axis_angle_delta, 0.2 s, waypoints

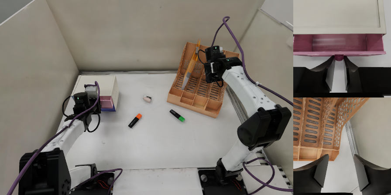R 416 -344 263, 58 -53 -61, -26 -84 48, 54. L 360 314 126, 86 -4 -52, -5 -100 0, 20. Camera -124 53 795, 62 -2 -78, -3 -100 0

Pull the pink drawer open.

right gripper: 5.5
left position: -2.2 0.2 -0.2; rotation: 0.50 -0.50 -0.70 0.6; gripper: 0.0
